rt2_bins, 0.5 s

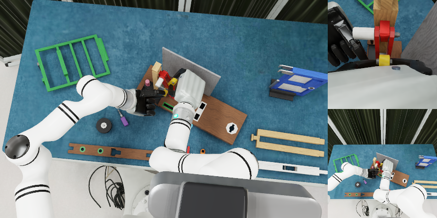R 486 19 191, 26 60 -75, 93 -37 3, 11, tips -9 85 130, -8 121 136, -15 90 84, -33 89 79, -52 94 76. L 461 38 141, 36 -93 -12, 1 13 -99, 14, tips -7 74 133, -5 113 140, 6 84 87, 23 85 82, 42 91 79. Camera 202 15 1118, 21 2 -98, 10 -99 0

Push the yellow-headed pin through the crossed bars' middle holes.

0 128 128 128 128 128 128 255 128 128 128 128 128 128 128 128 128 128 128 128 128 128 128 133 126 128 131 127 127 255 128 128 128 128 128 128 128 128 128 128 128 128 128 128 128
